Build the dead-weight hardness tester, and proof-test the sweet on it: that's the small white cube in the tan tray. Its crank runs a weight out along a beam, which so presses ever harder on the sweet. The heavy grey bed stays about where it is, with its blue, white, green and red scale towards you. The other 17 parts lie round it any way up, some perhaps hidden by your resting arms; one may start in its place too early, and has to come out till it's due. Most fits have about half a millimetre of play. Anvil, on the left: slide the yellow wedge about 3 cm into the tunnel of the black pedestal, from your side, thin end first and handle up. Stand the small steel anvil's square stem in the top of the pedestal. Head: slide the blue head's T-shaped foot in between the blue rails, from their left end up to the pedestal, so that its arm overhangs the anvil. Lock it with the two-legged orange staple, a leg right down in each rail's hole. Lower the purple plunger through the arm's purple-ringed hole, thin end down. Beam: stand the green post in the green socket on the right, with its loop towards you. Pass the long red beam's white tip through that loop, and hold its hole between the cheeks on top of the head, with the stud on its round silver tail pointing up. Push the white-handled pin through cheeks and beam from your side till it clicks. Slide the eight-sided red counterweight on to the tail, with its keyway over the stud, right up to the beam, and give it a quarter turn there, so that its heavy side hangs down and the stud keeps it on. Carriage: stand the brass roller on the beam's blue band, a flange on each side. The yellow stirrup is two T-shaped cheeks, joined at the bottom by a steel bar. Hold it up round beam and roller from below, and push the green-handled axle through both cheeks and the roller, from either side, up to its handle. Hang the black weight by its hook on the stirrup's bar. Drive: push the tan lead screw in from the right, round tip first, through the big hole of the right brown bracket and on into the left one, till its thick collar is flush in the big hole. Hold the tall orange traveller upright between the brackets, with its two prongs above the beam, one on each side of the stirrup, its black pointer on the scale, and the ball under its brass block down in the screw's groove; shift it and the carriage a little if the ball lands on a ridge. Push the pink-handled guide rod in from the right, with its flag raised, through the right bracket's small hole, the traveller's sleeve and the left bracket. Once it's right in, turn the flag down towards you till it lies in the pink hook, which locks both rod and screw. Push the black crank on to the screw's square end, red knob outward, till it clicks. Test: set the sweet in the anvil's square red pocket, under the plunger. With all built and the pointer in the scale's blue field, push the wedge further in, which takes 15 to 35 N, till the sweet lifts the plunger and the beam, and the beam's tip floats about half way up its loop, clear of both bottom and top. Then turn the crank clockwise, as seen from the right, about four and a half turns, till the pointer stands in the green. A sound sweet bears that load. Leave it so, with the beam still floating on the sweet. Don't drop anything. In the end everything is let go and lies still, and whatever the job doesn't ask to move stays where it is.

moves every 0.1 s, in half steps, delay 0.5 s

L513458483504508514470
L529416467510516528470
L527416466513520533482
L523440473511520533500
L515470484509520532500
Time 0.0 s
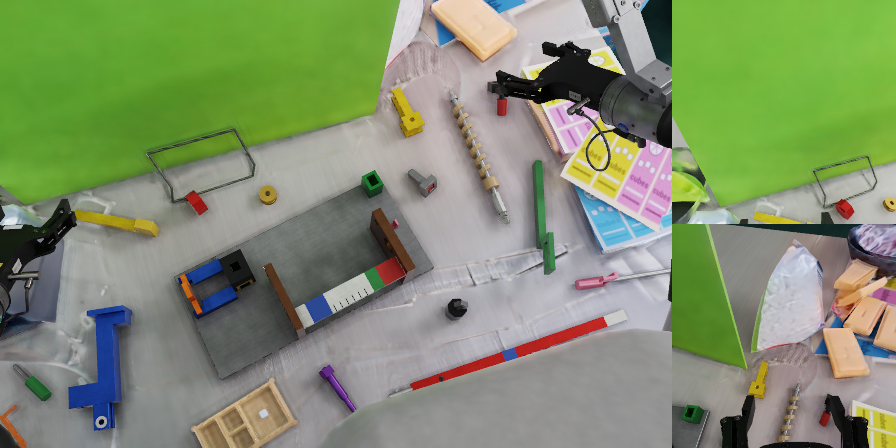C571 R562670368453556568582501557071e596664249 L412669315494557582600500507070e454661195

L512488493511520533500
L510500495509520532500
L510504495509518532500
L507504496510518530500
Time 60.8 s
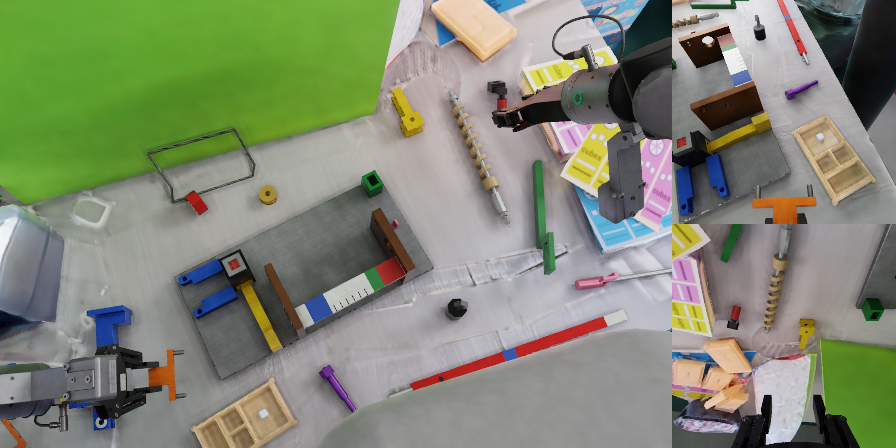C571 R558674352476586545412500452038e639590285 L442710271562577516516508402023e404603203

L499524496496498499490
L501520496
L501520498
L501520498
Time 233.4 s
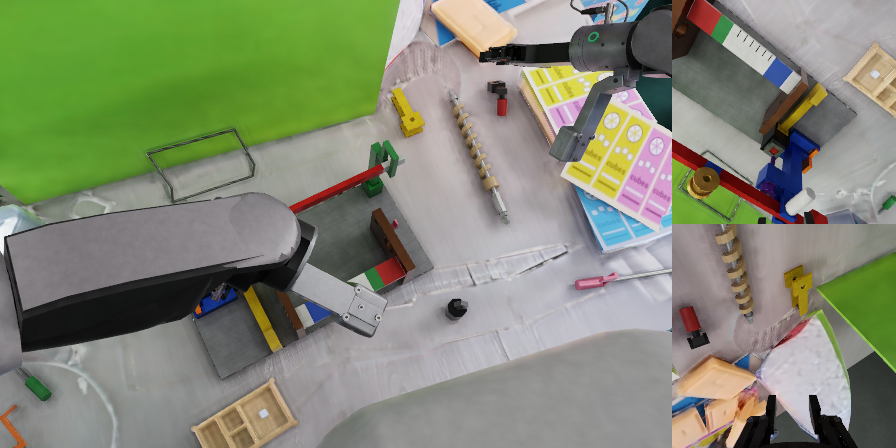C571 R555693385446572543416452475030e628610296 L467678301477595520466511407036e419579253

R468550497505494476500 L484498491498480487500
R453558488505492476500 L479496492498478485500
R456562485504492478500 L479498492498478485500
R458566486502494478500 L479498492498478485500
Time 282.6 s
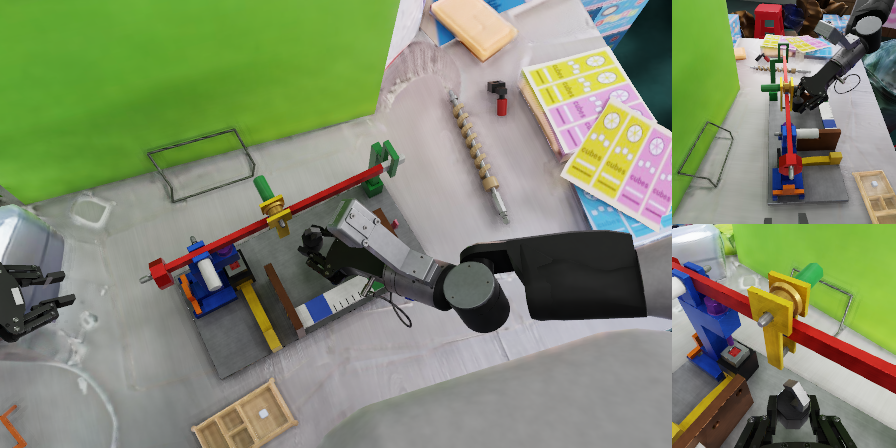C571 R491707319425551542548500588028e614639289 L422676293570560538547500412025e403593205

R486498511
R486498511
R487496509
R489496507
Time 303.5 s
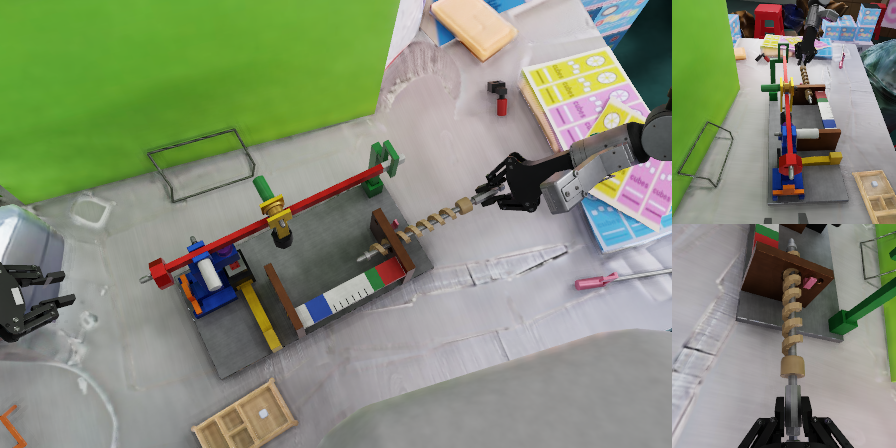C571 R556717339424564493457458580015e629626286 L422676293570560538547500412025e403593205

R490500493
R490500493
R490500493
R490500493
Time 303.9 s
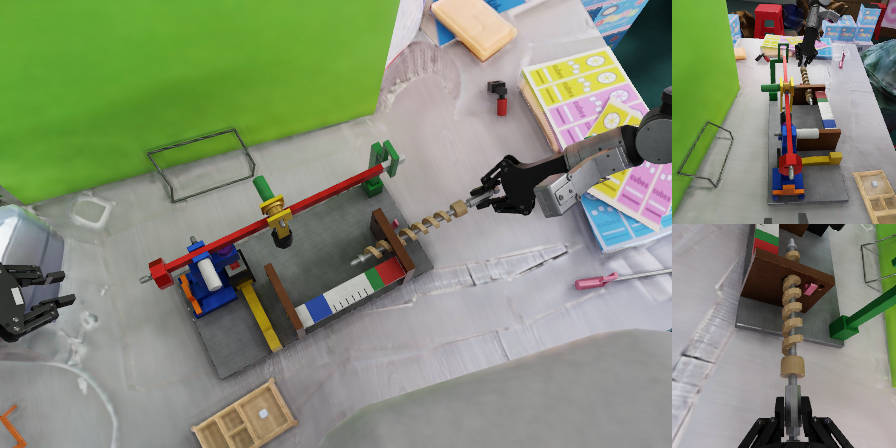C571 R554717338424564493457458580015e630625286 L422676293570560538547500412025e403593205

R490500493
R488500490
R488500490
R490500493
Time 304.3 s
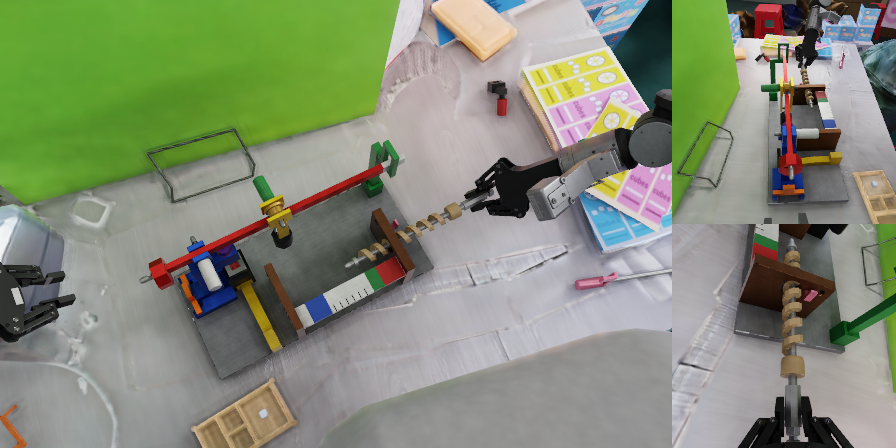C571 R552717336424564493457458580015e630625286 L422676293570560538547500412025e403593205

R490500493
R490500493
R488500490
R488500492
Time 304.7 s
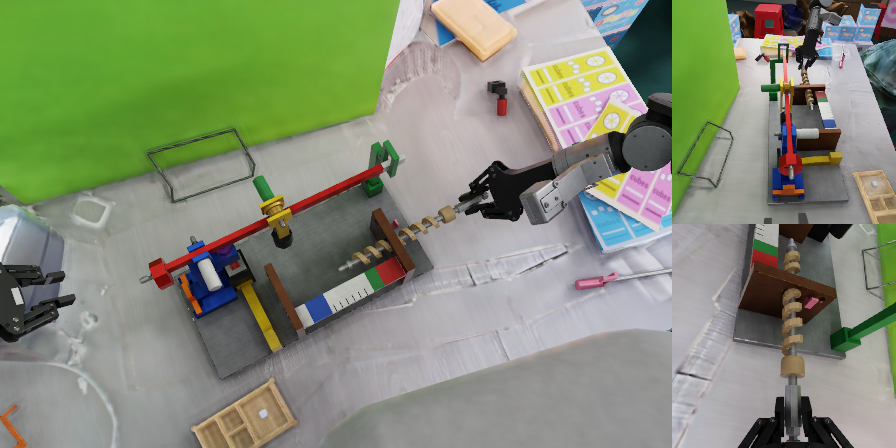C571 R549717335424564493457458580015e630626285 L422676293570560538547500412025e403593205

R488500492
R488500492
R486500490
R488500490
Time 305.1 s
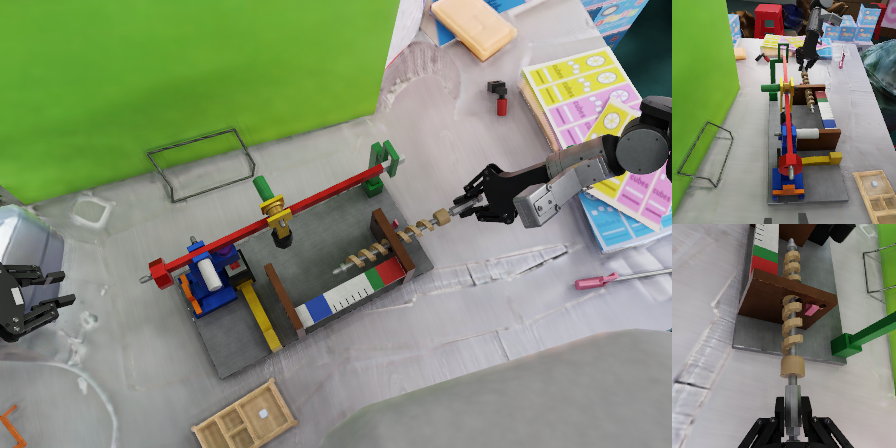C571 R547717334424564493457458580015e630626285 L422676293570560538547500412025e403593205

R488500492
R486500492
R486500490
R486500490
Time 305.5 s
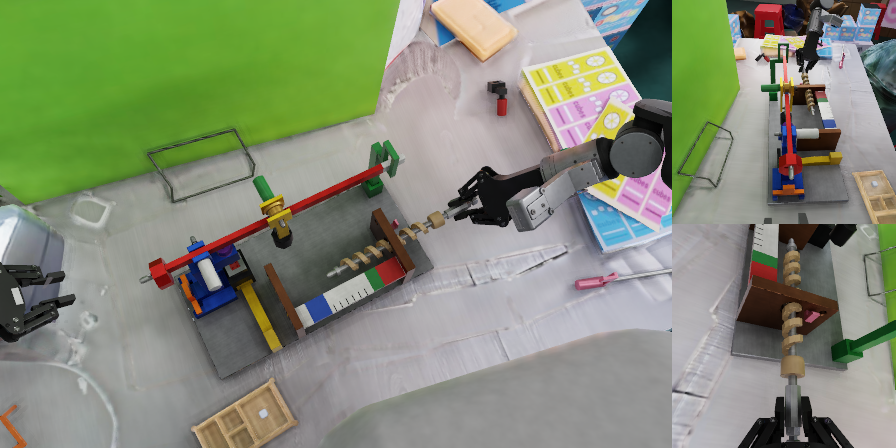C571 R545717333424565493457458580015e630626285 L422676293570560538547500412025e403593205

R486500492
R486500492
R486500490
R486500490
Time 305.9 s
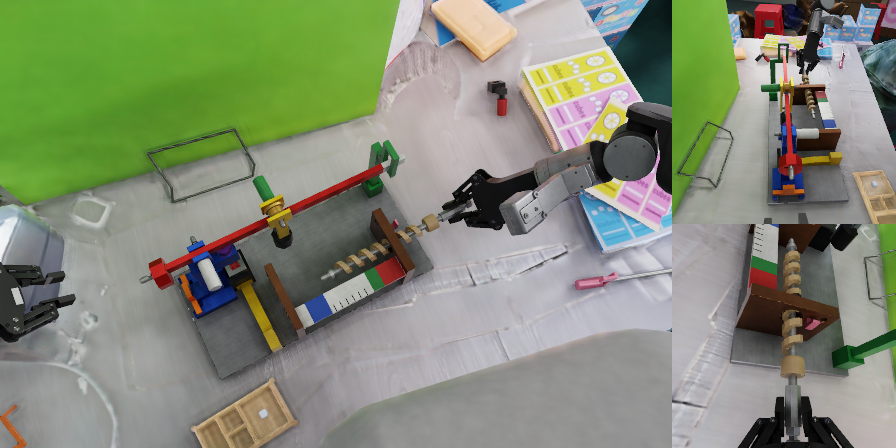C571 R543717332424565493457458580015e630626285 L422676293570560538547500412025e403593205

R486500490
R486500492
R486500492
R486500490
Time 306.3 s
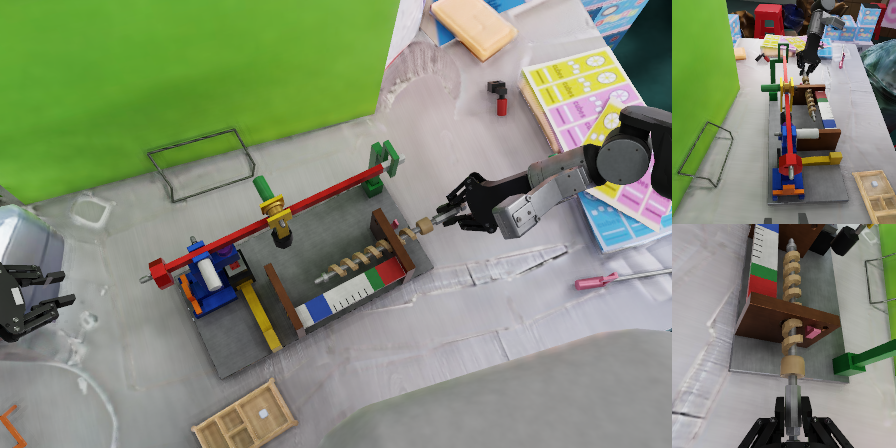C571 R541717331424565493457458580015e630626285 L422676293570560538547500412025e403593205

R486500490
R486500490
R486500492
R486500492
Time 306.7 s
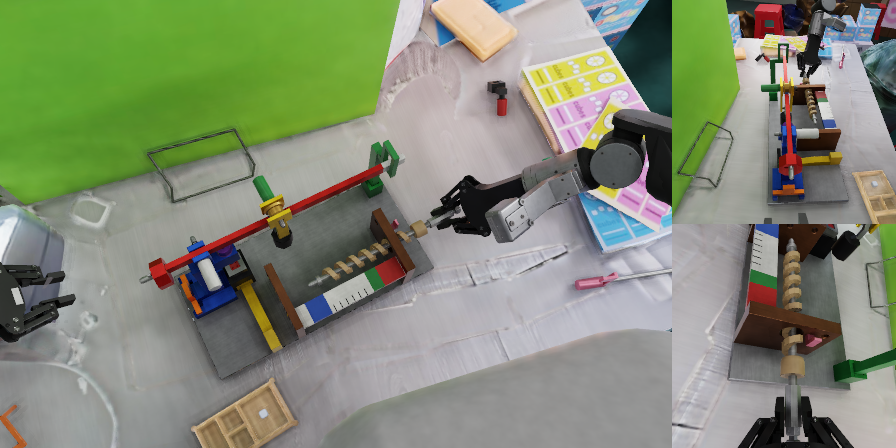C571 R538717329424565493457458580015e630626285 L422676293570560538547500412025e403593205

R486500490
R486500490
R486500492
R488500492
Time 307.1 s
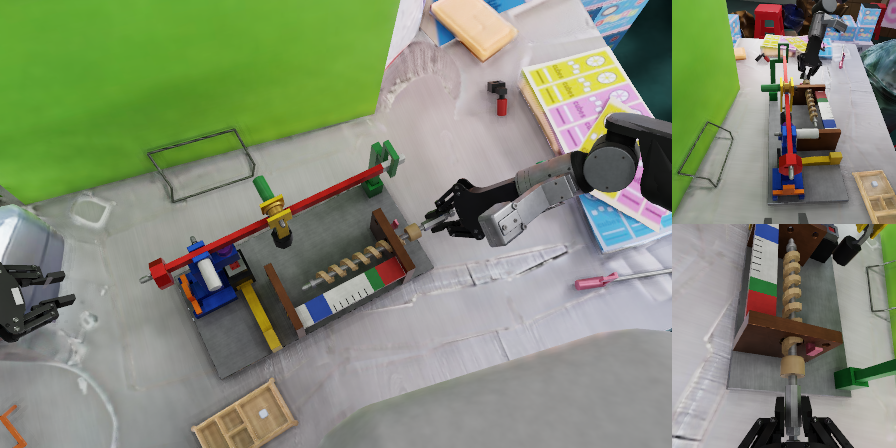C571 R536717328424565493457458580015e630627285 L422676293570560538547500412025e403593205

R493500494
R497500497
R497500497
R497500497
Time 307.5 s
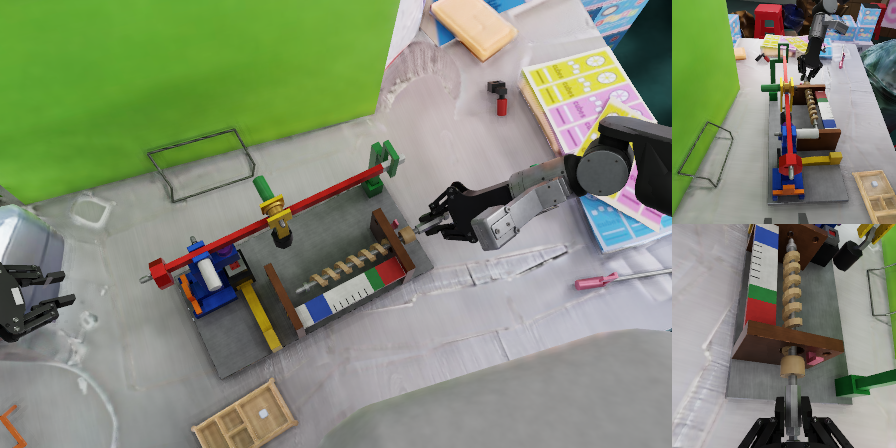C571 R534717327424565493457458580015e629627285 L422676293570560538547500412025e403593205

hold
hold
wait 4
R499502498
R499502498
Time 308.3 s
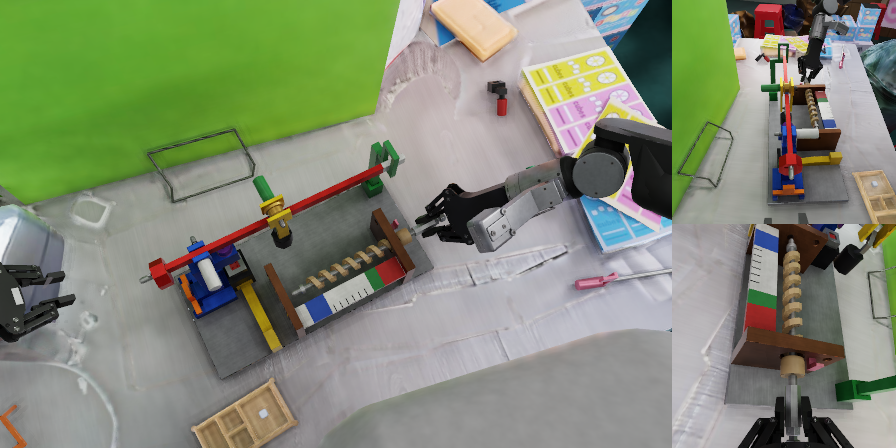C571 R533716326424564493457458580015e629628285 L422676293570560538547500412025e403593205

R497502495
R495502496
R497500497
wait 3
R500500500
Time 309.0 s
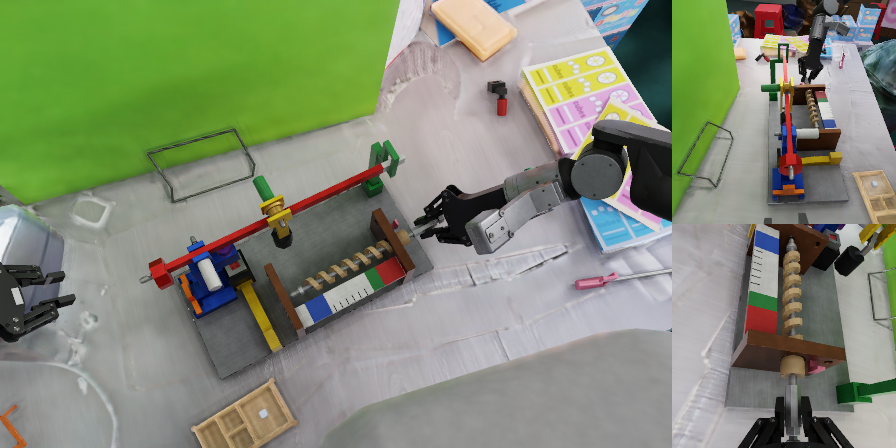C571 R532717326424564493457458580015e629628285 L422676293570560538547500412025e403593205

R498500499
R497500497
R497500497
R495500496
R493500496
R495500496
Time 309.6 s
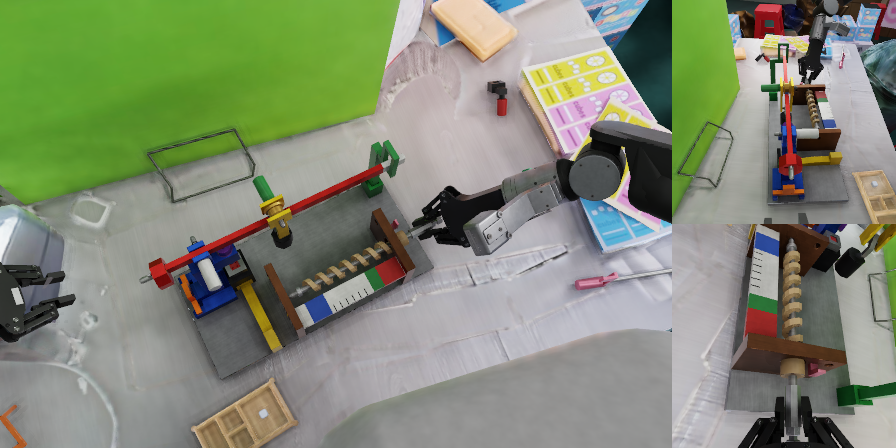C571 R532717325424564493457458580015e629628285 L422676293570560538547500412025e403593205

hold
hold
hold
R495500496
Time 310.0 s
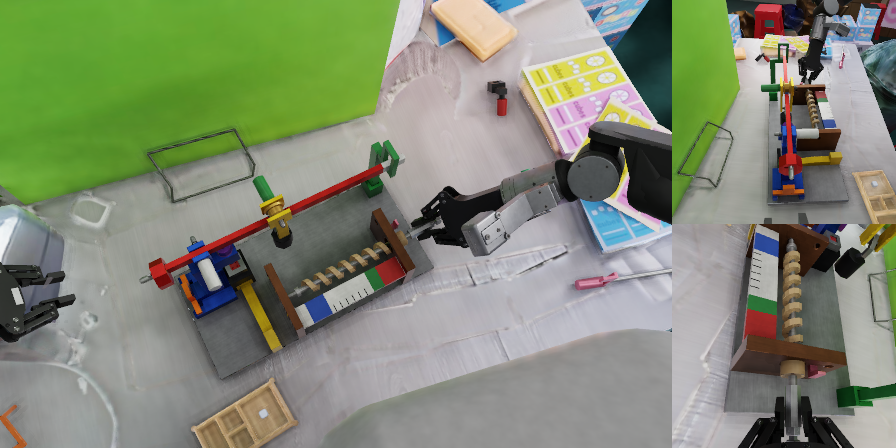C571 R531717325424565493457458580015e629628285 L422676293570560538547500412025e403593205

R493500496
R492500493
R492500493
R490500493
R492500493
R495500496
hold
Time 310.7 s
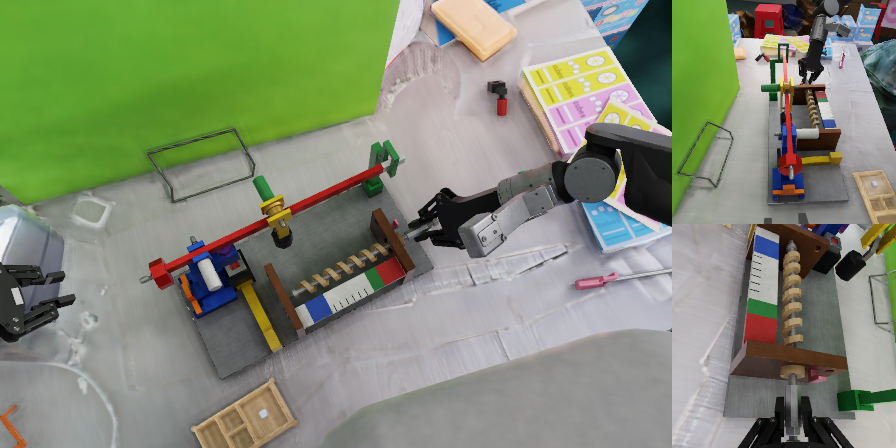C571 R530717325424565493457458580015e628628285 L422676293570560538547500412025e403593205

hold
hold
R499500498501500498514
R499500498501500498512
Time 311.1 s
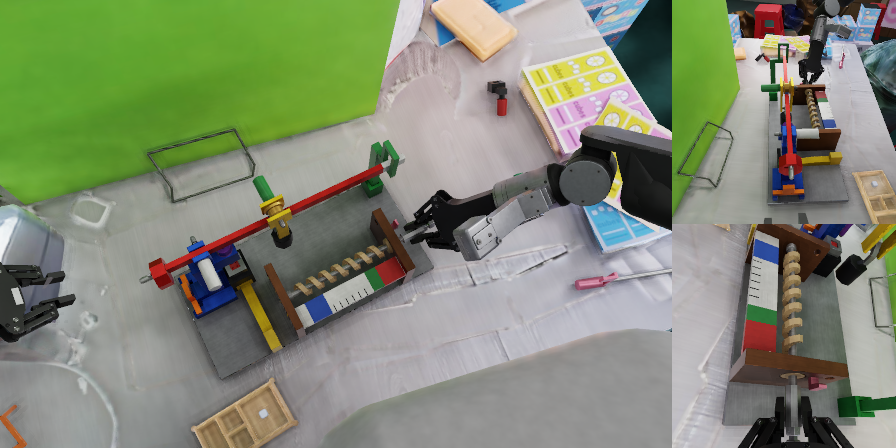C571 R529717324424564493457458580015e628629285 L422676293570560538547500412025e403593205

R501500498500498500509
R505502504
R505504506
R503502505
R503502505
R505500506
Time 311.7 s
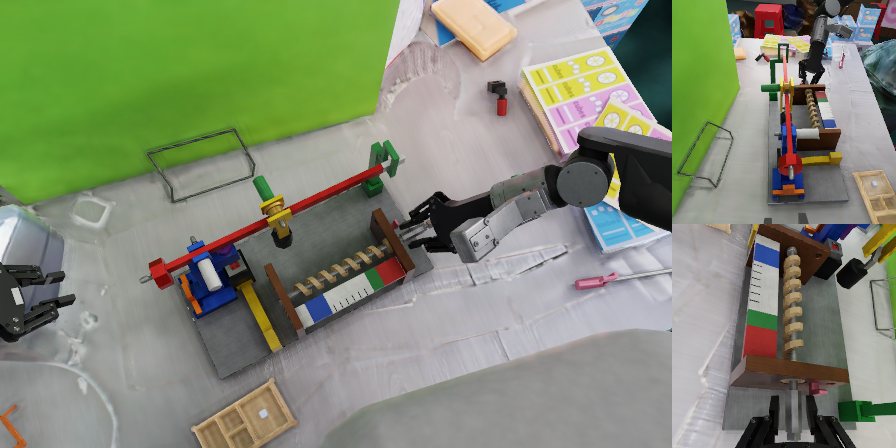C571 R528716323424564492457458580025e628629285 L422676293570560538547500412025e403593205

R505500506
R505500506
R505500506
R505500506
R505502506
R503502503
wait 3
R522482502 L491514483503510511500
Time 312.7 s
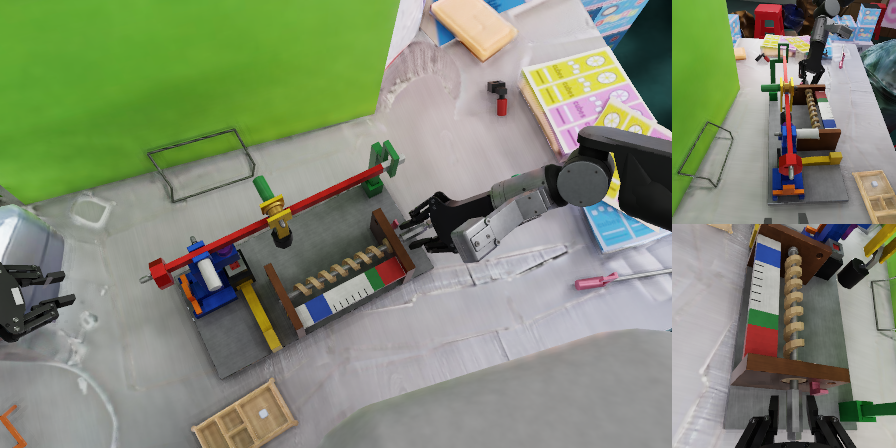C571 R528717323424565492457458580025e628628285 L422676293570560538547500412025e403593205

R544462505 L481526467505518525500
R542444506508496500500 L477526464505518526500
R530434505514492502500 L482520468506518523500
R516446503510492503500 L488514478506512516500
R509444505514490502500 L489514480504510514500
R504432501518486503500 L488518478504514516500
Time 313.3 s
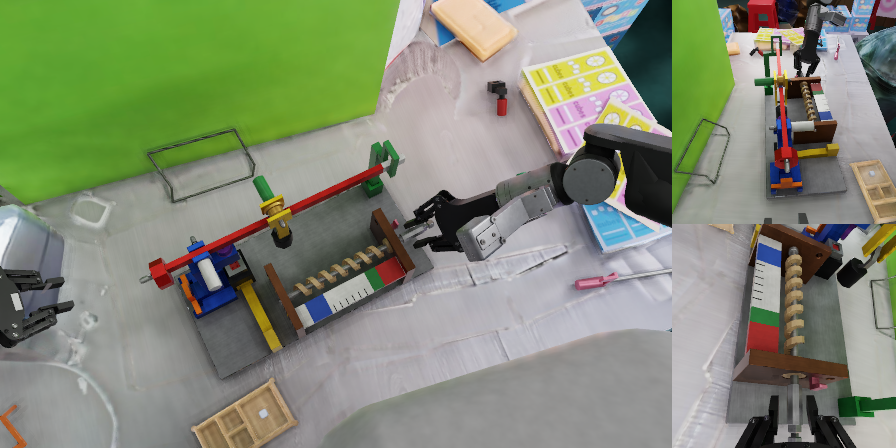C571 R532713324424565492457458580025e631625284 L420679289567566534540506409025e403593204

R503422503520484504500 L487518475504516516500
R503452503512490501500 L492510485502508509500
R503452503514490502500 L492510483502510509500
R504438499518486501500 L488518476504516516500
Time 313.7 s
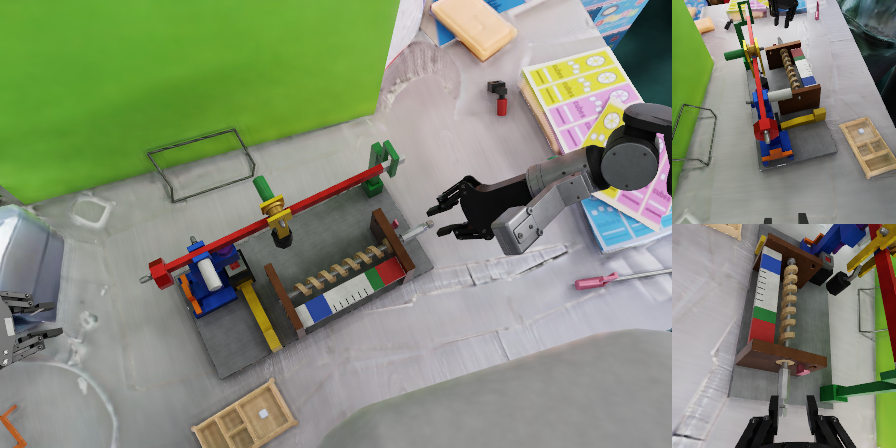C571 R537702324424565493452451573025e636617282 L417683284560574529529514405025e403593200

R503426503520486504500 L487518475504516516500
R506426502524482505500 L486520471504520516500
R510426503528480504500 L482524468505526518500
R507448504518488501500 L488518476503516511500
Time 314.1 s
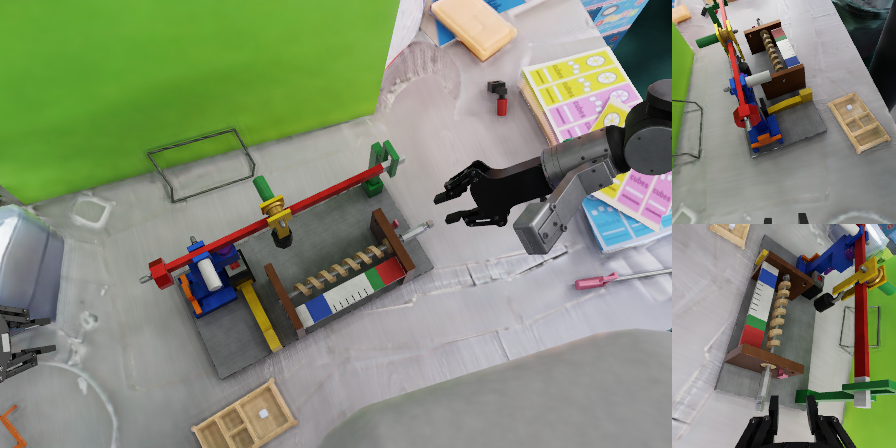C571 R538691324424564493447443563025e640610280 L414686279555579525518518403025e403593198

R507456504520486502500 L489518474502518509500
R510452501526478504500 L482526463502528515500
R516458503530478505500 L477532458499530516500
R518472503530478505500 L479530458498532514500
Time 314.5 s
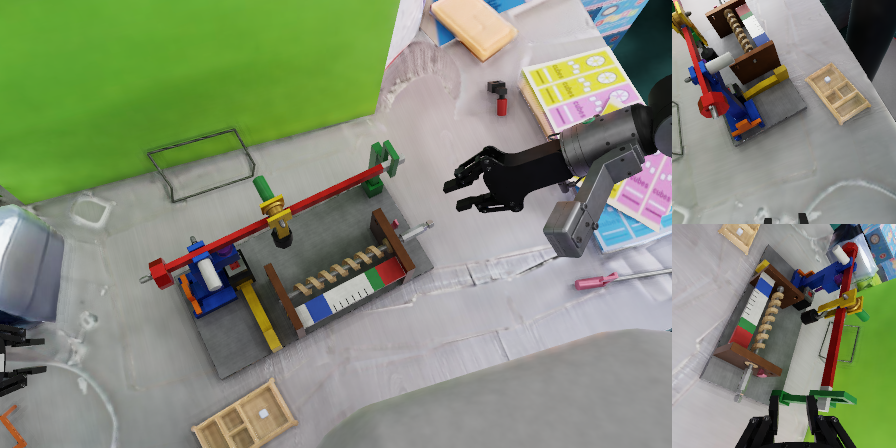C571 R539676324423563494441432545025e642603278 L410691273547586520500522403025e404593197

R519486499528478504500 L479532458497532512500
R518490501528478504500 L478532460497532510500
R521496500528478504500 L477532458495534511500e499512512
R523496501528478504500 L480530456491534510500e498514514
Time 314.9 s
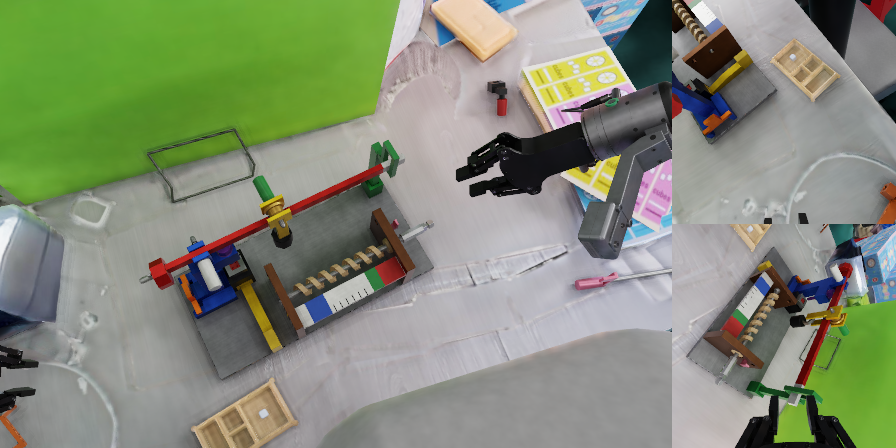C571 R541667324422562495438425524025e644598275 L406696267542590513480523405025e404593197

R523498501526478504500 L482530461490532505500
R521498500526478504500 L480532461490532505500
R521498500526478504500 L478530460488532505500
R523498501528480504500 L478530460484532504500
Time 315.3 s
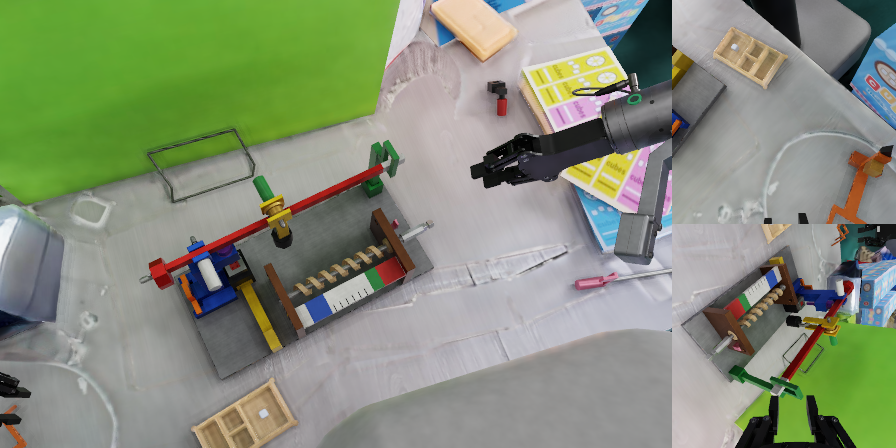C571 R545665324421561495439421495025e645595273 L401702258535594501455518412025e403594199

R523498501528480504500 L478530462484532504500
R521500498527478502500 L480530461484532504500
R521502500529478502500 L490518476491518502500
R521502500528480504500 L498506493496506501500
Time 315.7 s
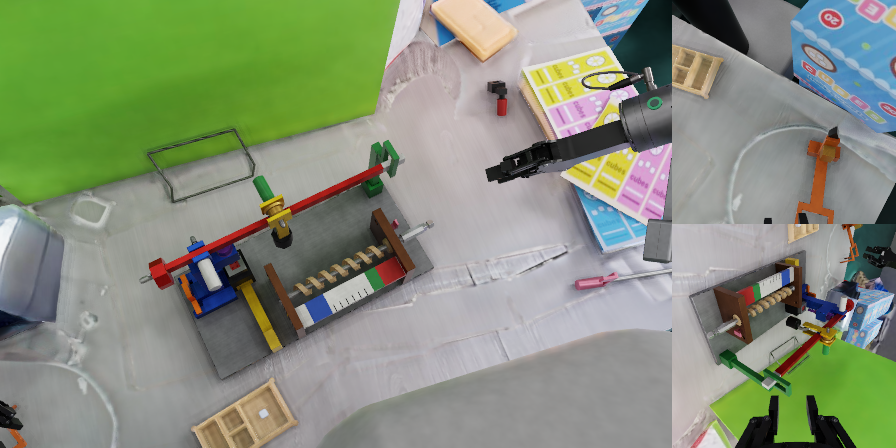C571 R549664324420560493445423468025e646593272 L397708249529595486434509425025e403596204

R523504499526480504500
R523504499526478504500
R523504501526478504500
R523506501528478504500
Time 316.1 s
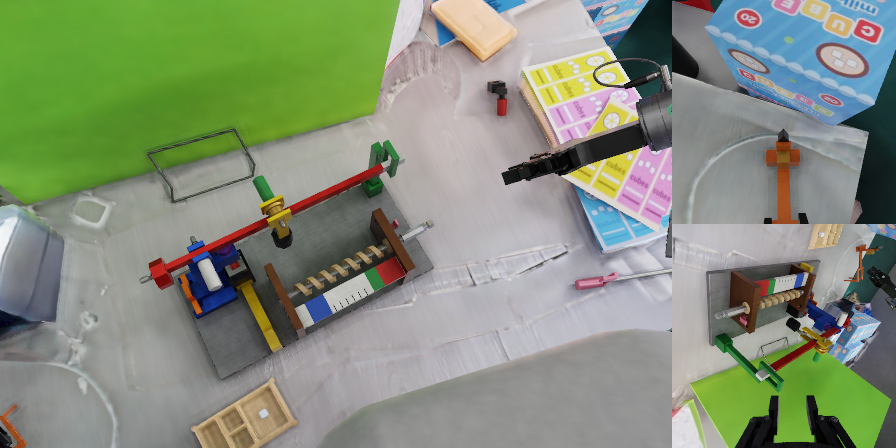C571 R553664324420559493455432443025e646590270 L393713242522593472421501439025e403598210

R521506500528478504500
R523506499527480502500
R523506499527480502500
R523506499528478504500
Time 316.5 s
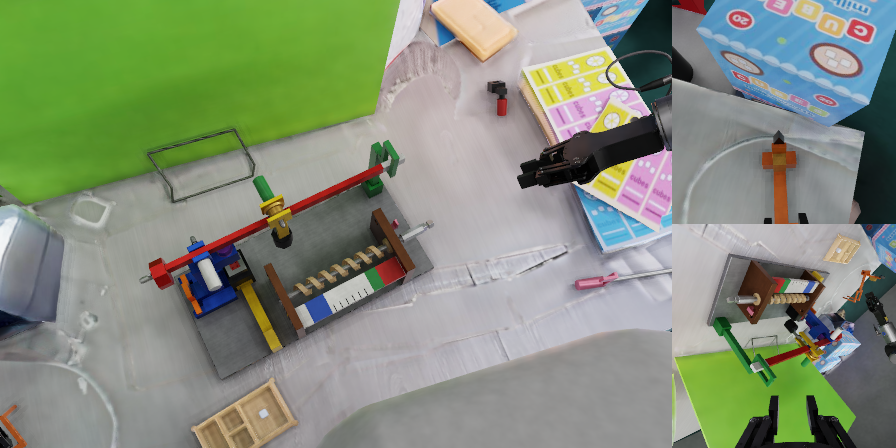C571 R557664324419558492468444423025e647588269 L393713243522593471420500440025e403598211

R523506501528478504500
R523508501527478502500
R523506499527478502500
R521506498528478504500
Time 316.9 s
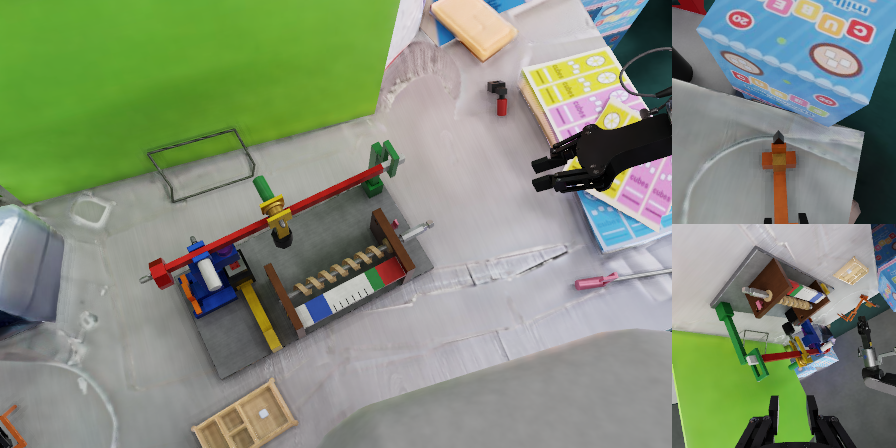C571 R561665324419558491483462409025e647587268 L393713243522593471420500440025e403598211

R521506500520486504500
R519506499510492501500
R519504499508492500500
R516502501508494500500
